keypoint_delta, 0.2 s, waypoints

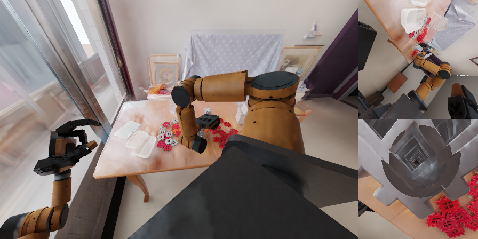R 209 669 630, 10 99 -4, -97 9 -21, 70, tips -95 -71 152, -118 -142 154, -93 -161 151, -38 -90 42, -19 -109 34. L -334 357 302, 97 -2 26, -26 -10 96, 69, tips -93 70 152, -117 143 154, -92 160 151, -37 91 42, -18 109 35. Base. Head -38 42. Camera 686, 0 66 75, 100 0 0

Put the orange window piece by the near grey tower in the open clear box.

R499502500493500499510499503t501500500i504505499m504506499r500500501l500500500 L500500500501500495499500504t500500500i500500500m499501500r500500500l500500499 B500500500 E501500
